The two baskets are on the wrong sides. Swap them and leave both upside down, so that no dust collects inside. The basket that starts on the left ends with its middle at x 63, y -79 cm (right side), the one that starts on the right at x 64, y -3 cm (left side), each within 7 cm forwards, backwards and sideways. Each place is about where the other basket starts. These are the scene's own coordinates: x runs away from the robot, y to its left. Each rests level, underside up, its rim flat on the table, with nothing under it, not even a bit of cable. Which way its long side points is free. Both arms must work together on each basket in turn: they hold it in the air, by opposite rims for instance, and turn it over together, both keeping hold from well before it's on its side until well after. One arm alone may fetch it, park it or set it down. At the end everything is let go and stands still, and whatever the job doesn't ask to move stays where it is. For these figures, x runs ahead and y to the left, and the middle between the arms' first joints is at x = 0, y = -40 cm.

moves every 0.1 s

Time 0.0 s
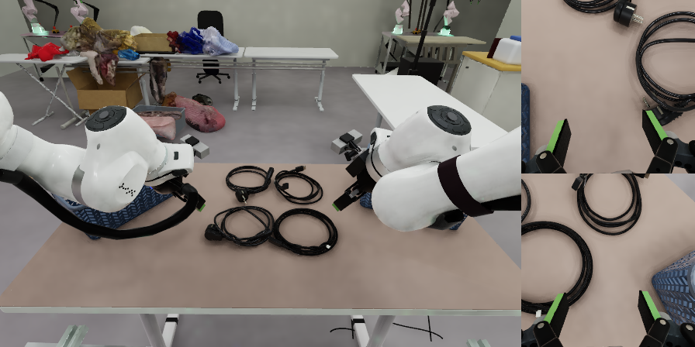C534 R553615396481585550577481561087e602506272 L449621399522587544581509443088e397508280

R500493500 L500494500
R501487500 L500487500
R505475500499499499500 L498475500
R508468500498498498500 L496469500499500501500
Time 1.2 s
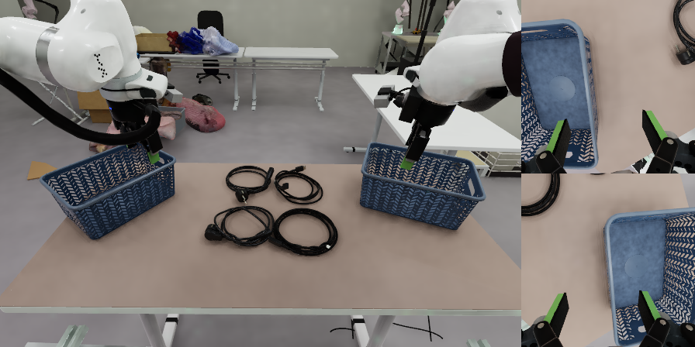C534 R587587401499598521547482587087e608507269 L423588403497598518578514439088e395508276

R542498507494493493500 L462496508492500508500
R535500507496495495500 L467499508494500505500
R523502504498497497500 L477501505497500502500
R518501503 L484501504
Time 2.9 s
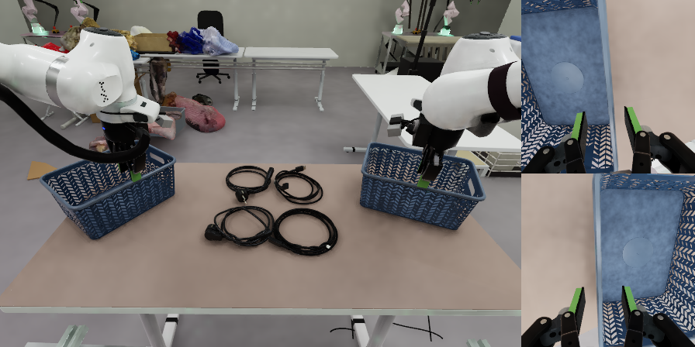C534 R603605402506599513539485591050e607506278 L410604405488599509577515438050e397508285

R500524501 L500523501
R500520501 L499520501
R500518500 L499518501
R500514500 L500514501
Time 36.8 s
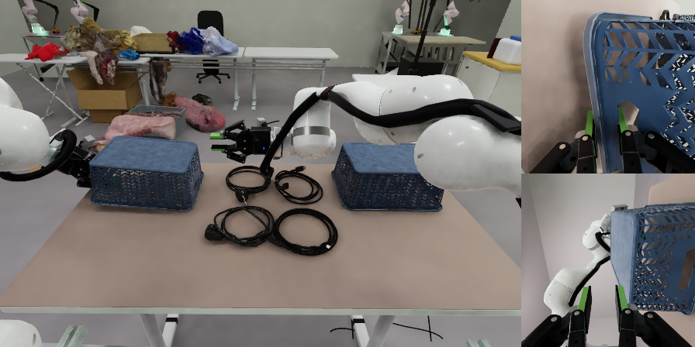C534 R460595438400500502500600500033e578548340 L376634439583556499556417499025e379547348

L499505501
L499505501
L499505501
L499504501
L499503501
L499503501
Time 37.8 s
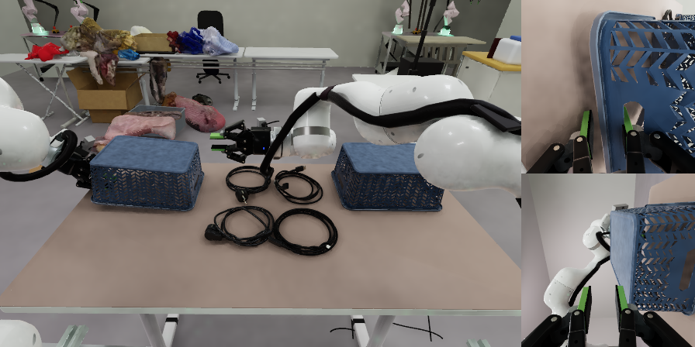C534 R460595438400500501500600500033e578548340 L376635439582557499557418499035e379548348

L488502500
L482501500
L477501500
L477501500
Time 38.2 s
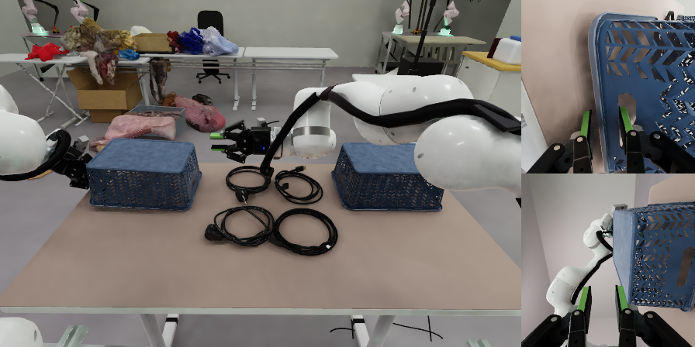C534 R460595438400500501500600500033e578548340 L371635439582558499558418500034e376549349

L500500500
L500500500500500500500
L510499500
L503499500
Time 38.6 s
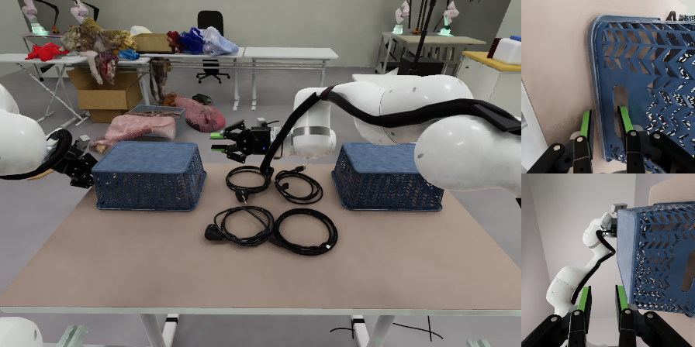C534 R460595438400500501500600500033e578548340 L371635440581559499559419499034e376550349

L499499498
L499499498
hold
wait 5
L495496500
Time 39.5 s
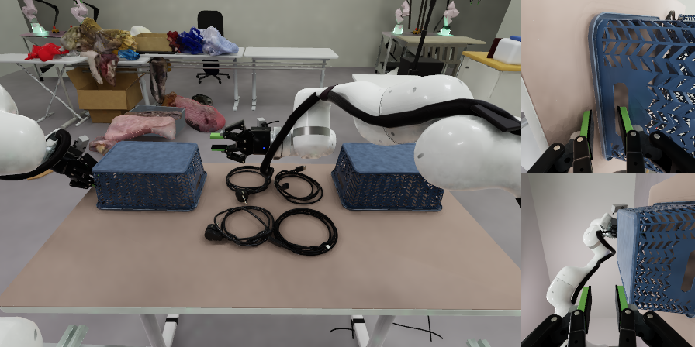C534 R460595438400500501500600500033e578548340 L371635439581558499558419500034e376550349

L491492500
L483483500
L480479500
L479473500
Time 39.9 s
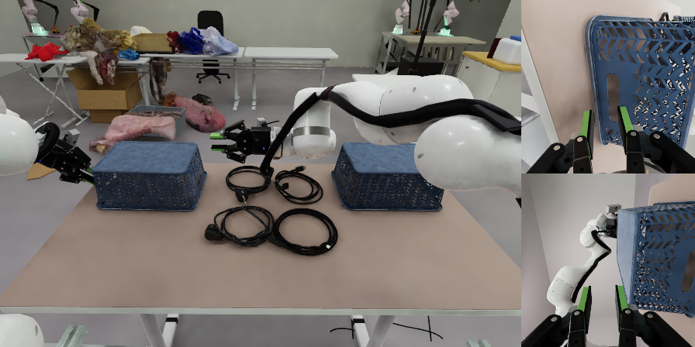C534 R460595438400500501500600500033e578548340 L364628439582558500558418499034e372550348

L480470501
L484469501
L487471501
L492480501
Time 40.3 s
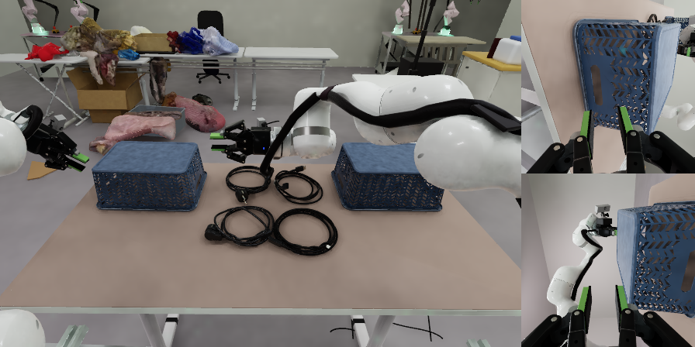C534 R460595438400500501500600500033e578548340 L358615439582558499558418499034e368550346

L495485501
L498494500
hold
hold
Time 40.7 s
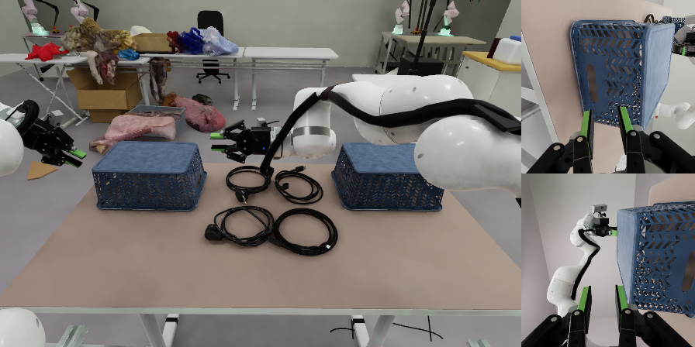C534 R460595438400500501500600500033e578548340 L357613440582558499558418499034e367551346

hold
hold
hold
hold
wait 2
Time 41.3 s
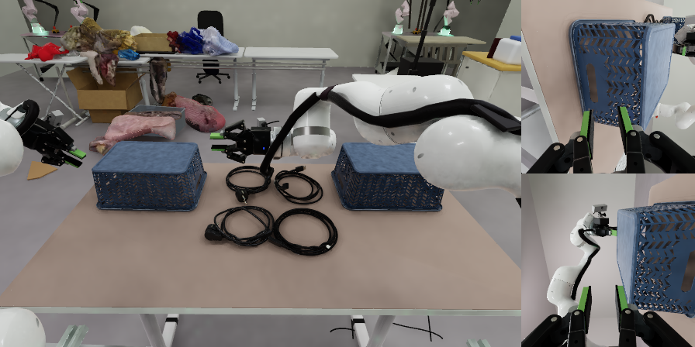C534 R460595438400500501500600500033e578548340 L357613440582558499558418500034e367551346

hold
hold
hold
hold
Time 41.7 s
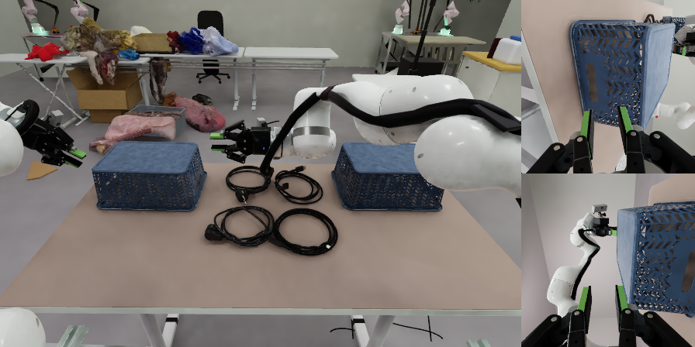C534 R460595438400500501500600500033e578548340 L357613440582558499558418500034e367551346

hold
hold
hold
hold
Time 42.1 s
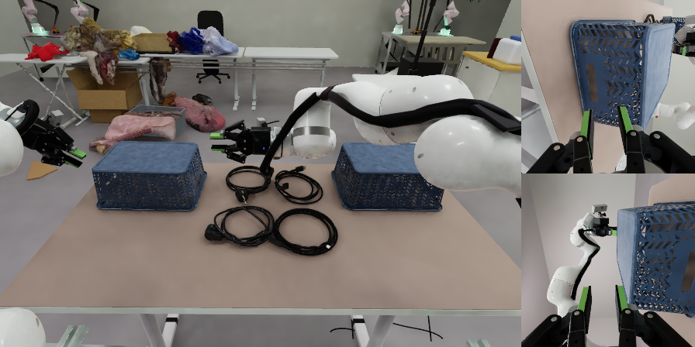C534 R460595438400500501500600500033e578548340 L357613440582558499558418500034e367551346

done
